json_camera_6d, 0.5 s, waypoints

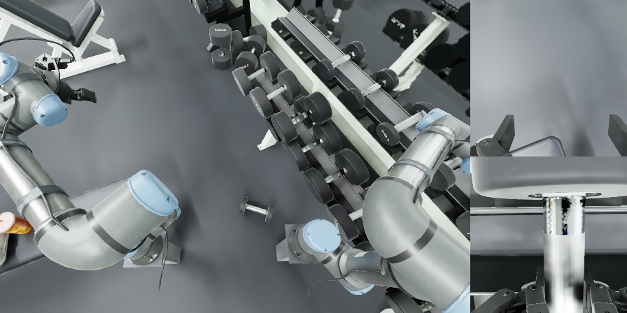R 810 24 842, 26 33 91, 45 79 -41, 33. L -568 -208 848, -1 1 100, 100 -6 1, 87. Camera 1574, 0 -47 -88
{"right": {"position": [0.810, 0.024, 0.842], "rotation": [0.855, -0.516, -0.054, 0.451, 0.791, -0.414], "gripper": 0.033}, "left": {"position": [-0.568, -0.208, 0.848], "rotation": [-0.057, -0.998, 0.014, 0.998, -0.057, 0.007], "gripper": 0.087}}

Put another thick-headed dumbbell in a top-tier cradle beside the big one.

{"right": {"position": [0.819, 0.021, 0.850], "rotation": [0.848, -0.525, -0.068, 0.456, 0.790, -0.409], "gripper": 0.000}, "left": {"position": [-0.568, -0.208, 0.848], "rotation": [-0.057, -0.998, 0.013, 0.998, -0.057, 0.007], "gripper": 0.088}}
